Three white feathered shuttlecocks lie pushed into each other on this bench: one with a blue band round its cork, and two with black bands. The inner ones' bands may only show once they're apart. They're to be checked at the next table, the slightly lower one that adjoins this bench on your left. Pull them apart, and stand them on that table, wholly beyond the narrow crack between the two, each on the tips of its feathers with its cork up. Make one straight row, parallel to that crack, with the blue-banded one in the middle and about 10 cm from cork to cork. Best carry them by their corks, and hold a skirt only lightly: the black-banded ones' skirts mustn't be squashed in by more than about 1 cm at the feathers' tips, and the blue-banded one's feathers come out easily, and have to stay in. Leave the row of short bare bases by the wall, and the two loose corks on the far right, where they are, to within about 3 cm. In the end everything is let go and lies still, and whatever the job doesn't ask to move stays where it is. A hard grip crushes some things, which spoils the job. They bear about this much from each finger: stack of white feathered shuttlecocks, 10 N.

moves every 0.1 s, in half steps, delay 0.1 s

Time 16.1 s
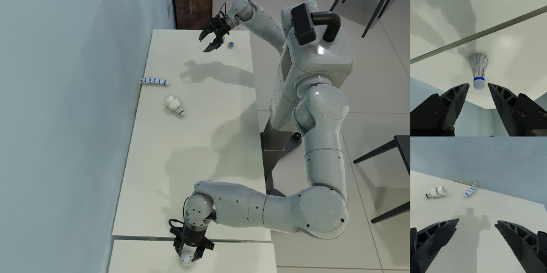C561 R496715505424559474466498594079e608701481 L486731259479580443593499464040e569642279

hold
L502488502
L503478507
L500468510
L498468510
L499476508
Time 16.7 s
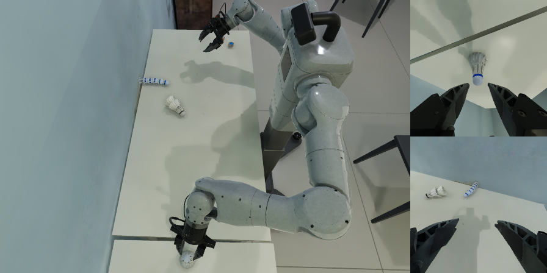C561 R496715505424559474466498594079e608701481 L487727260480580443593499464040e571642279

L497488504
L498496500
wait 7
L494502511502502502500e498500500
L479510541512506504500e488500502
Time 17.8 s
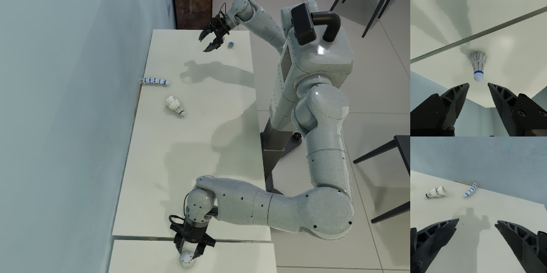C561 R496715505424559474466498594079e608701481 L487725261479580444593500464040e571642279

L460524587523512506500e475500504
L443534631533518509500e462502508
L438542672543520511500e454506511
L442542709551520510500e447514514
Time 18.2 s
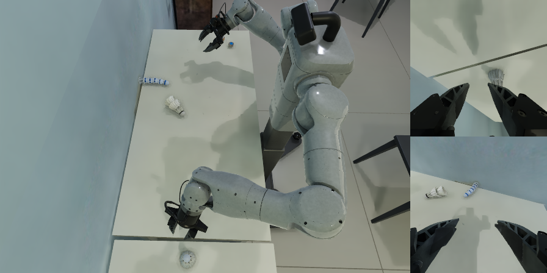C561 R496715505424559474466498594079e608701481 L477730282469587462590513457040e566643280

L452538737559520510500e445522517
L469530758565516509500e444532521
L486518763568510505500e448540524
L503502758570506503500e453548527
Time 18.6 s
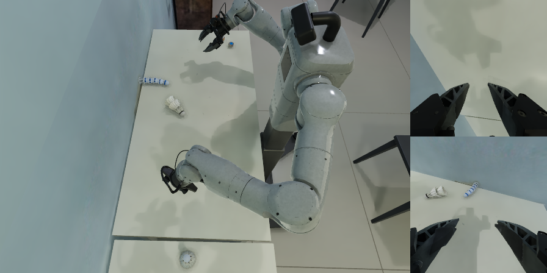C561 R496715505424559474466498594079e608701481 L468736331460591507583539460040e555647283

L515486735567500499500e461552528
L521476708564496494500e469554529
L521468673556494493500e477552527
L521470633546492491500e486546522
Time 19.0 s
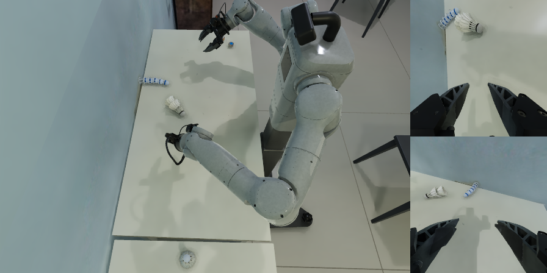C561 R496715505424559474466498594079e608701481 L469731377460578548583553484040e547657289

L517474596534492493500e491536519
L511486555519494495500e496522512
L509496522507498497500e499510504
L505502507
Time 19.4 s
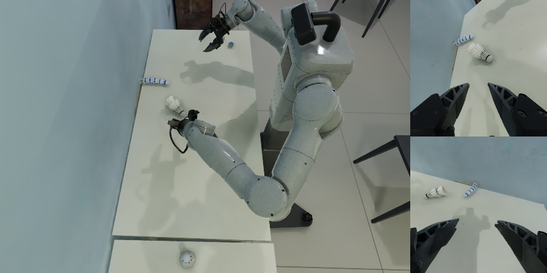C561 R496715505424559474466498594079e608701481 L471727393460568561586552499040e546663292

L506502503
L506504503
L504504503
L504502503
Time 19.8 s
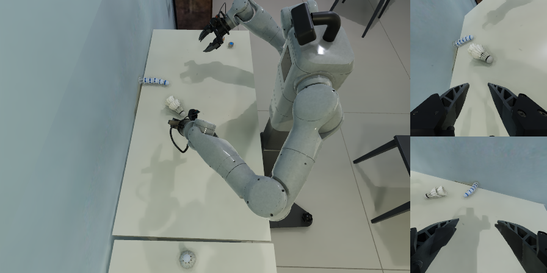C561 R496715505424559474466498594079e608701481 L471726394460568561586552499040e546663292

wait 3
L502502512506500499500e499508504
L502508541519494495500e496528514
L502518573534484489500e495554530
L505526594545476483500e499578542
L505536596550466476500e512592553
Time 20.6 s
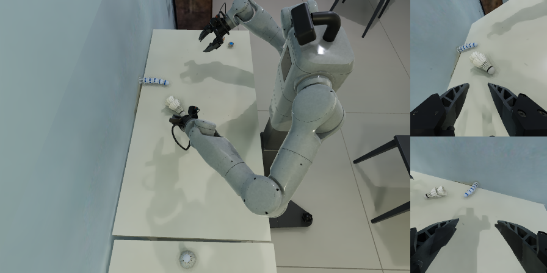C561 R496715505424559474466498594079e608701481 L472728405458558569588546514040e545671297

L501546581551456470500e527598559
L503558559548450465500e541596561
L505566533540450464500e548582556
L508564515527458470500e545562546
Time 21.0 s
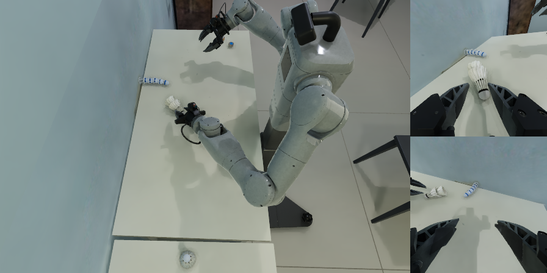C561 R496715505424559474466498594079e608701481 L471735419447544573585520549040e549688307

L505544505515474480500e530536529
L502520500506490491500e512514512
L497504495
L496500497
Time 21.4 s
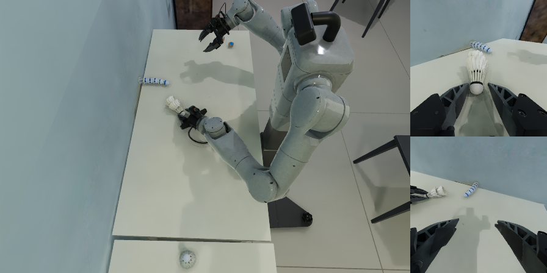C561 R496715505424559474466498594079e608701481 L473744421440543568575500566040e555696313

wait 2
L498500498500498500495
L498500498500498500495
L500500500500500500495
L500500500500500500495
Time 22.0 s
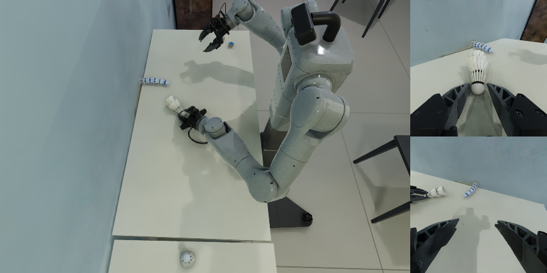C561 R496715505424559474466498594079e608701481 L472744421439543567574500567036e555696313

L500500500500500500495
L500500500500500500495
L500500500500500500495
L500500500500500500495
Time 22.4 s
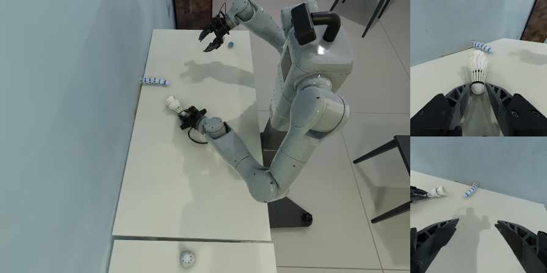C561 R496715505424559474466498594079e608701481 L472744421439543567574500567028e555696313

L500500500500500500495
hold
hold
hold
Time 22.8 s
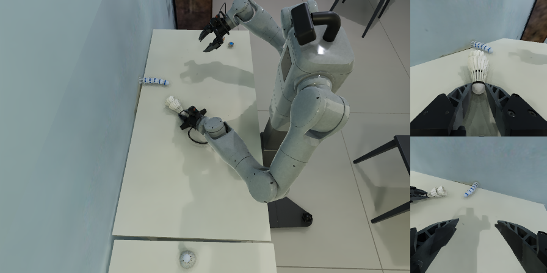C561 R496715505424559474466498594079e608701481 L472744421439543567574500567024e555696313

hold
L507494493493500495500
L514488486488500488500
L515480482486500488500
L506480487489500492500
L508482487489500492500
